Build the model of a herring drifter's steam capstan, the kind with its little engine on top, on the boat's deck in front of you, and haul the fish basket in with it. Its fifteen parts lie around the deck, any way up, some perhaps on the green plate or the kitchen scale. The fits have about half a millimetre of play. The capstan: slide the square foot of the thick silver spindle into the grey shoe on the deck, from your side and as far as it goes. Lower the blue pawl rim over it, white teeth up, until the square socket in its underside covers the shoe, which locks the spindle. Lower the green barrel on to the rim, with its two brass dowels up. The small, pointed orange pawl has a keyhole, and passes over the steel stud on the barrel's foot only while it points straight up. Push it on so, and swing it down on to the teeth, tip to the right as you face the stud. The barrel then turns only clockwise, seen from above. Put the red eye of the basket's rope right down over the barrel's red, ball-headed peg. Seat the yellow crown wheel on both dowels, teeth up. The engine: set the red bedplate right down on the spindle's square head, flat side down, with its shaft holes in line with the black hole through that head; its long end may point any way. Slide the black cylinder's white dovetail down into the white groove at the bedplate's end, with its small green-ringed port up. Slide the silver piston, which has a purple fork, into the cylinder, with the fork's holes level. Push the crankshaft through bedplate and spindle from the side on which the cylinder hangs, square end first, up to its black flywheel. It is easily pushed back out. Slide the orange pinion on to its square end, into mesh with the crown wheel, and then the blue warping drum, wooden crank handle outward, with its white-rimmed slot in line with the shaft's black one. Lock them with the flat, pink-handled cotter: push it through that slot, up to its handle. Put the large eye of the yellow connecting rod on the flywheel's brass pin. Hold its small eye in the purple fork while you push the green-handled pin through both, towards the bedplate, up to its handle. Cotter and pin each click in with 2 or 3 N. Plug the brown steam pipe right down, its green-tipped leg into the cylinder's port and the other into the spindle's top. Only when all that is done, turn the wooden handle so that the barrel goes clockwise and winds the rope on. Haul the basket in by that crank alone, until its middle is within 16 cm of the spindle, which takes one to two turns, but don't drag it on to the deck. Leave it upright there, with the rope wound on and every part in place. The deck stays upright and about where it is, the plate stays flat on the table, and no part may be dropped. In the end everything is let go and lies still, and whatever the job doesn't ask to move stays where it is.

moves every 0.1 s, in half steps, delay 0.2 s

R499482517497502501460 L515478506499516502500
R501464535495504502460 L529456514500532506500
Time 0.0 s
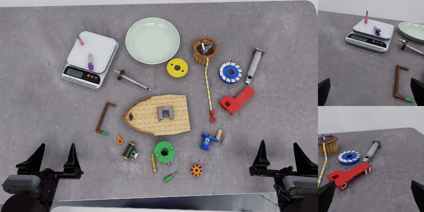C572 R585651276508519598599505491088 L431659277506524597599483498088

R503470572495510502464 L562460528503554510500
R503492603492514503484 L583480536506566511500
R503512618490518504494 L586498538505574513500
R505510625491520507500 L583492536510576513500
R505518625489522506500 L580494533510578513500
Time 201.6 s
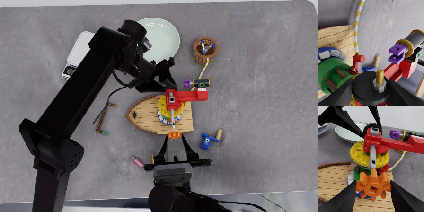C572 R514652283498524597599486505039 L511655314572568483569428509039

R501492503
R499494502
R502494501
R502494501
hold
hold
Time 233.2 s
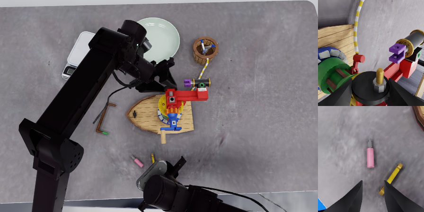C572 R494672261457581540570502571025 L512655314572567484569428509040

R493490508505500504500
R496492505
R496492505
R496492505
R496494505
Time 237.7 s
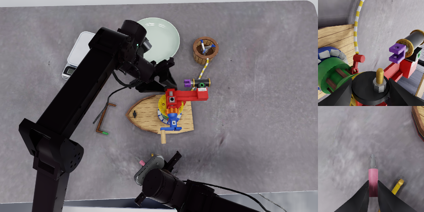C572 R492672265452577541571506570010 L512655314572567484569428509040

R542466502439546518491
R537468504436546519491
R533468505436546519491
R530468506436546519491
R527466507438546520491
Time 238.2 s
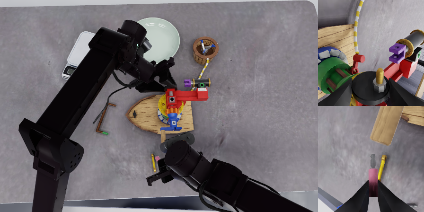C572 R502666266451584522584539536010 L512655314572567484569428509040

R527466509438546520491
R525464508438544520491
R524464510437544522491
R521466511435544521491
R521466513436544519491
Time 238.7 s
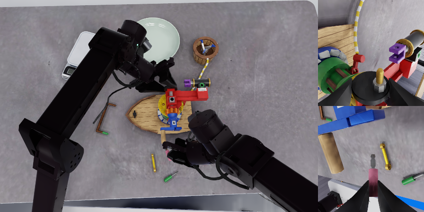C572 R510660269441581502579558481010 L512655314572567484569428509040

R520464515436544519491
R519462517436544519491
R518462518435544521491
R517460522435546521491
R517458527435546521491
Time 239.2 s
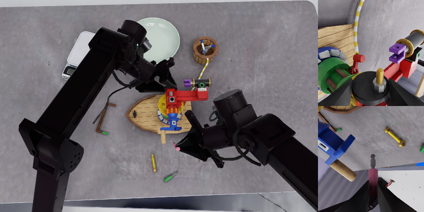C572 R515652272425565489550544426010 L512655314572567484569428509040

R512454533437544522491
R511452541440542521491
R504456549452534517491
R498460558462526513491
R487490547477514508491
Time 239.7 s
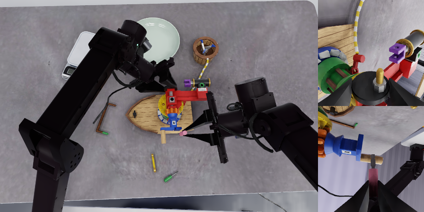C572 R517644277413548491517512402010 L512655314572567484569428509040

R481518531488506504491
R486518514493502501491
R494504504
hold
hold
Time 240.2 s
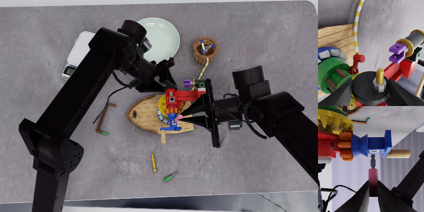C572 R514643287410542494505497400010 L512655314572567484569428509040

hold
R500502496498498499491
R498504495
R498502495
hold
hold
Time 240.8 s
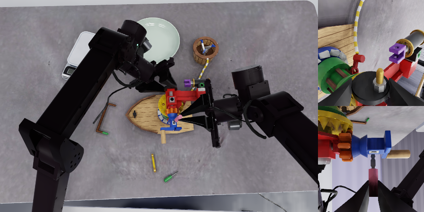C572 R514643287410542494505497400010 L512655314572567484569428509040

hold
R499500497501498498491
hold
R498504499
R500508500
R498510499
R497512501
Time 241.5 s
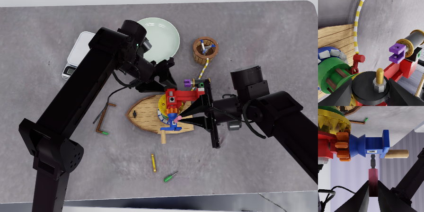C572 R513643286410543493506497400010 L512655314572567484569428509040

R497510501
R497512501
R498510499
R498506499
R498504499
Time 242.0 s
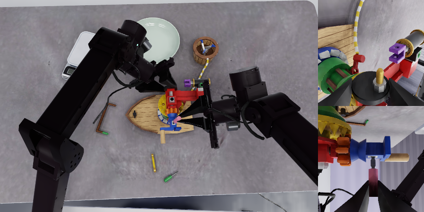C572 R513645286410543493506498400010 L512655314572567484569428508040

R498504499
R498504499
R498504499
hold
hold
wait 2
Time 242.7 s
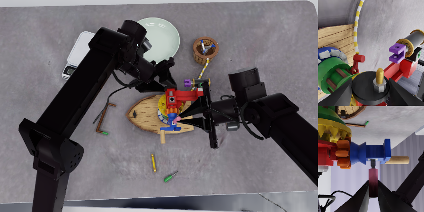C572 R513645286410543493506497400010 L512655314572567484569428508040

hold
R498500499501498498491
R496500500500498494491
R494504498500498494491
R496508498
R496510498
R496514500
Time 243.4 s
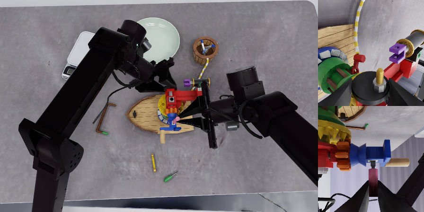C572 R513646286411546493506496400010 L511655314572567484569428508040

R496514500
R496512500
R496508498
hold
hold
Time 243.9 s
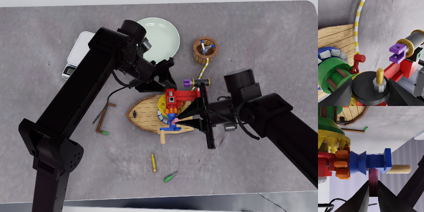C572 R512648286411546492507497400010 L511655314572567484569428508040

hold
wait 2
R500502500501500498514 L502500501500500500514
R500502500501500498509 L500500500500500500509
R500502500501500498505 L500500500500500500507
R505500504 L496502505
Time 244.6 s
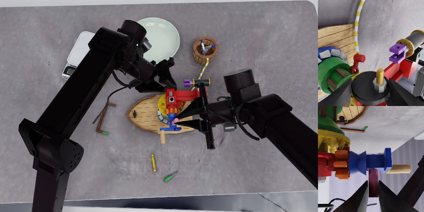C572 R511649286411546492507497400016 L512655313572567483569428509044

R505498504 L493502506
R505498504 L494502504
R503498503 L495504502
L497504501
hold
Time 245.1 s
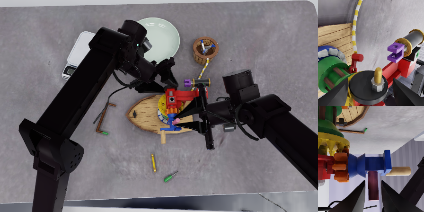C572 R512649286412546492507497400019 L512655313572567483569428509048

hold
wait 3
R522488500500500500504 L483484504
R542478502 L468470509
R532482500 L474476506
R510492496 L489496495
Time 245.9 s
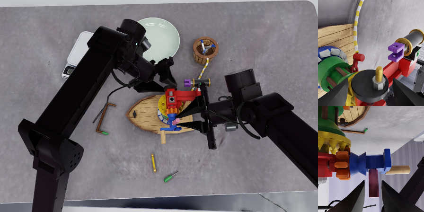C572 R513649286412547492507497400020 L511654314572568484569428508048

R497498492 L504506491
R498498495 L505504493
R497496497 L504500495
R497496497 L503500497
R497498497 L503500497
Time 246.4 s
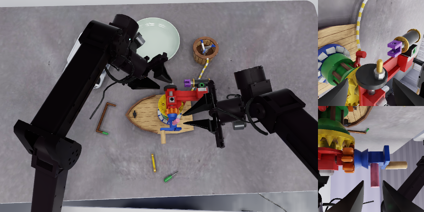C572 R517646287412547493506497400022 L507651315572568484569429509048

L503498497
hold
hold
hold
hold
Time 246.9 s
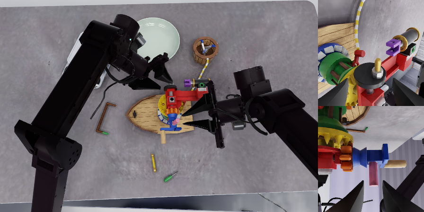C572 R517646286412546493507497400022 L508651315572568484569428509048

R515484500519488497500 L477480497487488501482
R531468498535478493500 L455458494474474505482
R528458490552466489500 L443448481458460507490
R517460481560458486500 L448444470451452508500
R499470471564452485500 L459454462447448508500
R488482465564450485500 L462464461444446510500
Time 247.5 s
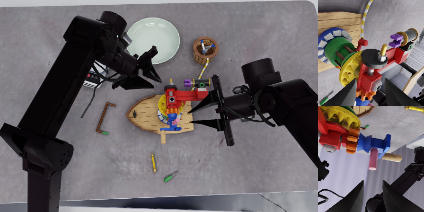C572 R521640287415551491522519404022 L500645313573567484568434533031

R483496467563448485500 L464466466444444510500
R482504471563446485500 L465468468446444510500
R483510473562444486500 L468470467444444510500
R482512475561444488500 L466470467444444510500
R483514478560442490500 L467470465444444510500
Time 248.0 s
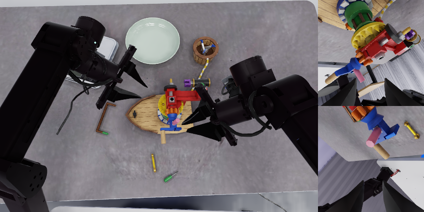C572 R517636281425565486559555440022 L493636304574566486548464580031

R484516481560440490500 L467472465444446510500
R485518483558438489500 L468472463444446510500
R486518486556438490500 L466474462442444511500
R486520488554436490500 L465474460442444511500
R486522488553434492500 L464474457442444511500
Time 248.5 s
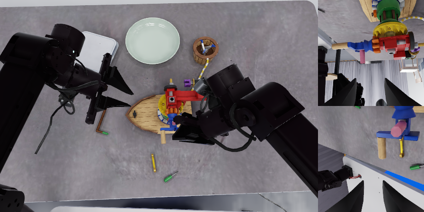C572 R512639276437576484577564501022 L486630297574566489510505599031

R486522488551432491500 L463476454443446511500
R487522488551432493500 L461478452443448511500
R489522491549432492500 L460488451449452509500
R489524491547430491500 L460496451455458510500
R489526491544428492500 L472514467464466509500
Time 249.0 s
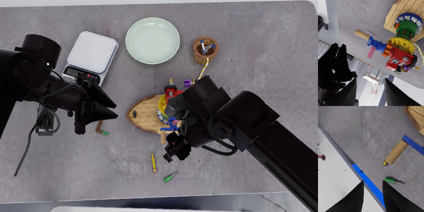C572 R507642273450585485563547561022 L478624288574567491470544585031

R489524491542428491500 L482532480468472509500
R488524493541428491500 L490526492481482505500
R488524493539426490500 L493510497492490503500
R490526494536424491500 L495500496
R490526494536424491500 L496498494
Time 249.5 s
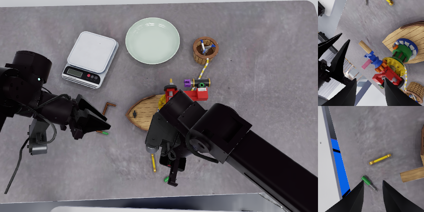C572 R501647269463592489519519596022 L473628284573568491453559566031

R490526494534424490500 L496500494
R487528495532424490500 L494500493
R489532495531424489500 L496500494
R489532495529422488500 L497500497
R489532495527422487500
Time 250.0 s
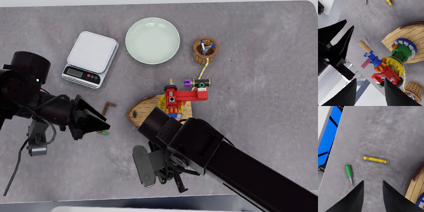C572 R497653265476597495461495592022 L473628283573568492452559565031

R491536496525422486500
R491538496523422486500
R492540499523422486500
R493542501521422485500
R495544502520424482500
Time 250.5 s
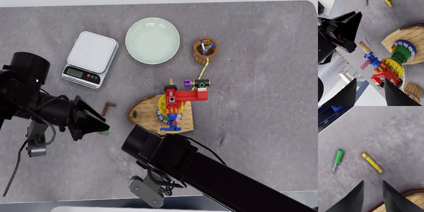C572 R494661261486599503414487550022 L473628283573568492451559564031

R496544505518432483500
R500542506515440485500
R502536512510452487500
R502532512509460489500
R503520508506476492500
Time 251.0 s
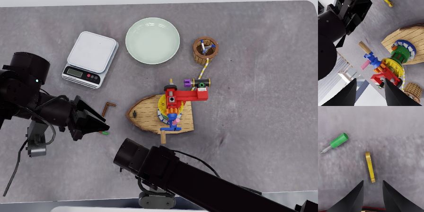C572 R494671260494599511400494498022 L473628283573568492451559564031

R503510503502488494500
R504504502
R504502502
R504502502
R502502501
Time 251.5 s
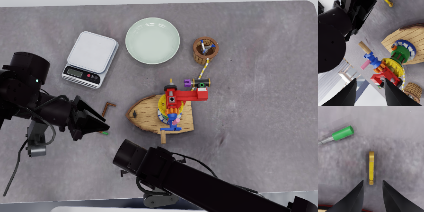C572 R494674260496599513401498484022 L473628283573568492451559564031

hold
hold
hold
hold
hold
hold
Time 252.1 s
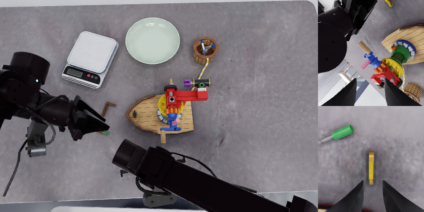C572 R494675261496599513401498484022 L473628283573568492451559564031

R500514511
R498528521
R497542523
R496550516
R497544507
R496534505
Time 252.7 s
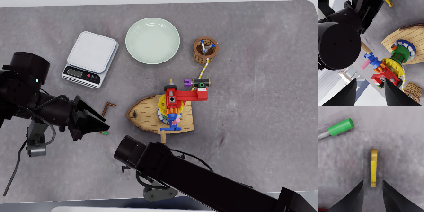C572 R494680264497599513401499484022 L473628283573568492451559564031

R496518505
R497508503
hold
hold
hold
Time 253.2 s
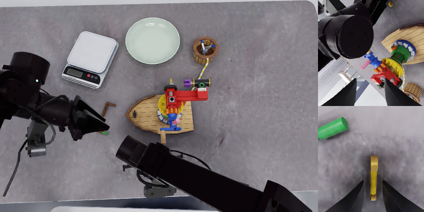C572 R494686265497599513401499484022 L473628283573568492451559564031

R500502500500502500478
R500502500500502500478
R500502500500502500491
hold
hold
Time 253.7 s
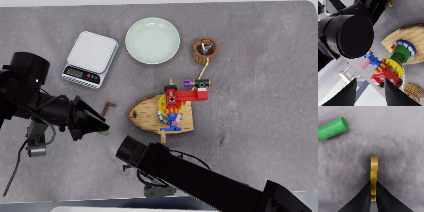C572 R494686265497599513401499484006 L473628283573568492451559564031

hold
hold
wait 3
R495482496499504502496
R492462493498508506496
R484444487497524518496
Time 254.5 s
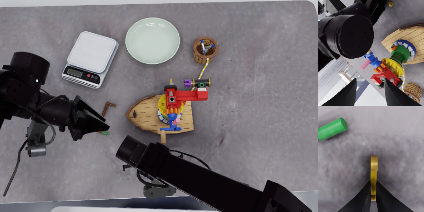C572 R494686265497599513401499485006 L473628283573568492451559564031

R476434484494538530496
R476432490492550540496
R478432500491558544496
R479432509489562547496
R480434511490562550496
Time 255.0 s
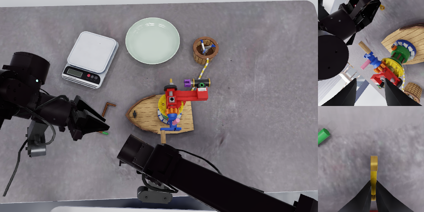C572 R490673263482598513402481511006 L473628283573568492451559564031

R479438513490562550496
R479438515490562550496
R477436519490564552496
R479434519491564553496
R480434522491564553496
